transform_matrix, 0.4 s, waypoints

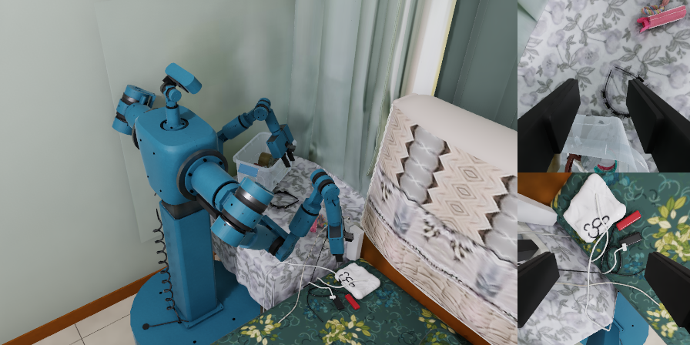R 385 -418 169, 25 -1 -97, -66 -73 -16, 72. L 571 91 206, 28 -27 -92, -88 -46 -13, 39. Camera -543 -1209 1314, 48 67 -56, 81 -59 0
right matrix: 0.710 -0.659 0.249 0.385 -0.679 -0.734 -0.009 -0.418 0.189 -0.162 -0.969 0.169; gripper: 0.072
left matrix: 0.390 -0.876 0.283 0.571 -0.843 -0.463 -0.273 0.091 0.370 -0.133 -0.919 0.206; gripper: 0.039

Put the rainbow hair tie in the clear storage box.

right matrix: 0.710 -0.659 0.250 0.385 -0.679 -0.734 -0.008 -0.418 0.189 -0.164 -0.968 0.169
left matrix: 0.347 -0.883 0.315 0.528 -0.740 -0.465 -0.487 -0.034 0.577 -0.064 -0.814 0.180; gripper: 0.034
